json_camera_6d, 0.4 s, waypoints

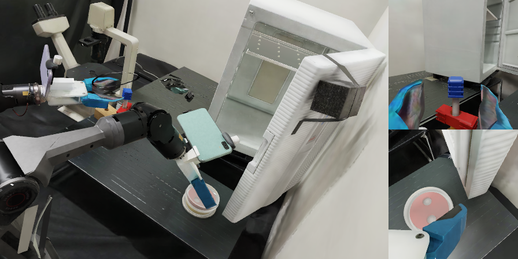R 24 149 804, 40 57 72, 35 63 -70, 113. L -225 -113 914, 92 -10 38, 36 63 -69, 61. Camera 775, 29 -78 -56
{"right": {"position": [0.024, 0.149, 0.804], "rotation": [0.847, -0.528, -0.053, 0.347, 0.628, -0.696], "gripper": 0.113}, "left": {"position": [-0.225, -0.113, 0.914], "rotation": [0.170, -0.773, -0.611, 0.359, 0.626, -0.692], "gripper": 0.061}}

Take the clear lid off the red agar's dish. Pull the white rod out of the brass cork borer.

{"right": {"position": [0.023, 0.172, 0.821], "rotation": [0.845, -0.532, -0.052, 0.354, 0.629, -0.692], "gripper": 0.112}, "left": {"position": [-0.200, -0.109, 0.929], "rotation": [0.187, -0.775, -0.604, 0.367, 0.626, -0.689], "gripper": 0.060}}
